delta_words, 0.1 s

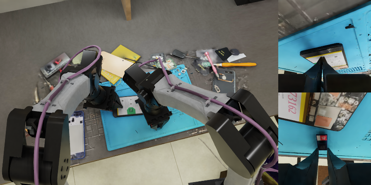R 59 791 190, 2 100 -3, 92 -1 39, 15. L -71 789 255, 24 97 3, 21 -8 97, 0. Camera 809, 0 93 36, 100 0 0

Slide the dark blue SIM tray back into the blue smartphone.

R left 1 away 1 tipaway 0 close 6 L left 5 down 14 near 4 tipnear 2 tipleft 2
